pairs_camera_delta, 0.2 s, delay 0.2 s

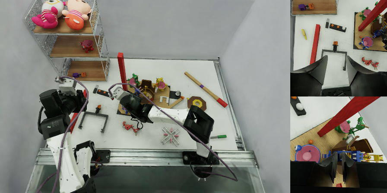R -71 -6 942, -29 -56 78, 64 -72 -27, 9. L -307 19 766, 10 -48 87, 99 3 -10, 46. Camera 953, 3 -51 -86

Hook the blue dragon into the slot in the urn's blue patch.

R: position x=+0 y=+2 z=+1 rotation rx=+2.7 ry=+4.1 rz=-1.0 grip=-9 | L: position x=+0 y=+0 z=+0 rotation rx=+0.1 ry=+0.0 rz=+0.0 grip=-1
